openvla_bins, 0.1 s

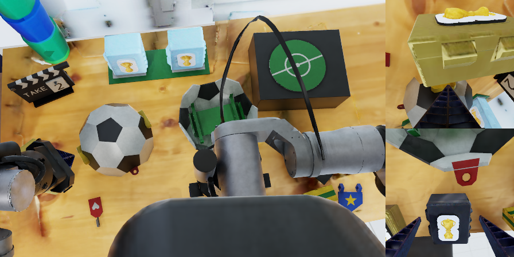R 77 140 792, 0 25 97, 99 -13 3, 102. L -292 69 826, 9 -7 99, -61 -79 0, 0. Camera 888, 0 -26 -97

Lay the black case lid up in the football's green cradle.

128 128 128 128 128 128 255 130 129 132 128 128 129 0
